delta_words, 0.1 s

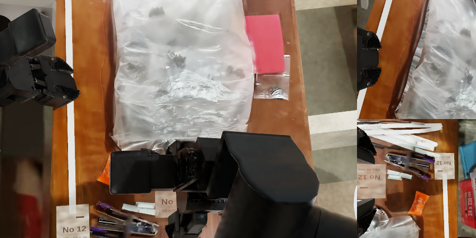R -12 882 126, -30 95 -1, -3 0 100, 59. L -175 900 308, 50 85 17, 33 0 -95, 0. Camera 917, 0 96 27, 100 0 0

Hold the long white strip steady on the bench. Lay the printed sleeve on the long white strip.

R left 1 up 1 away 1 tipaway 0 close 10 L left 1 down 2 near 1 tipaway 0
